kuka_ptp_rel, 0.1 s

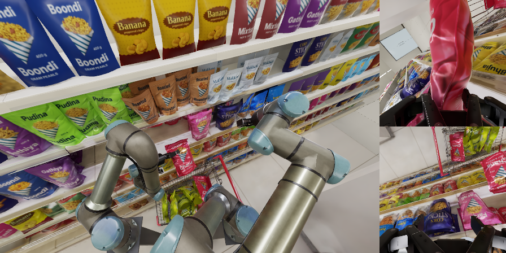R joints 44 -127 111 -96 -70 -42, 373 -366 425, 48 0 -87, -1 100 0, 87. L joints 51 -42 141 -260 -106 -45, 448 24 77, 54 -77 -34, 36 57 -74, 53. Camera -61 -57 972, 63 -3 -77, -7 -100 -2

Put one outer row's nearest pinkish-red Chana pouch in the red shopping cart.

L: PTP_REL {A1 -4.59, A2 5.19, A3 2.24, A4 -0.91, A5 -1.58, A6 -1.44}
L: GRIP(14.4)
